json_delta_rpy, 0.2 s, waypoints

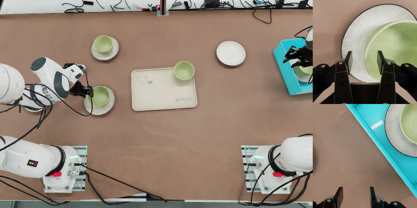R 467 -642 179, 11 13 -99, -51 -85 -16, 45. L 342 425 74, 0 -19 -98, 0 -98 19, 45. Camera -39 22 1038, 32 2 -95, 0 -100 -2

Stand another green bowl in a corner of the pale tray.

{"right": {"position": {"x": 6.7, "y": -34.1, "z": 0.2}, "rotation": {"roll": 2.1, "pitch": 0.1, "yaw": -1.3}, "grip": 0.51}, "left": {"position": {"x": 0.8, "y": -1.2, "z": -1.9}}}
